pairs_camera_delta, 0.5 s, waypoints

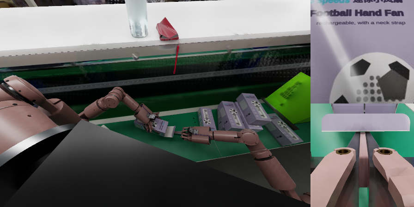R 123 179 610, -76 13 63, 35 -74 58, 0. L 32 152 634, 66 63 42, -35 74 -57, 78. Base. Head 20 53. Camera 681, -1 -61 -79

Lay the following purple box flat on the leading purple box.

R: position x=-32 y=-25 z=-8 rotation rx=+0.5 ry=+0.1 rz=+0.2 | L: position x=+0 y=+0 z=+0 grip=-3 | head pan=-0.1 tilt=+0.0
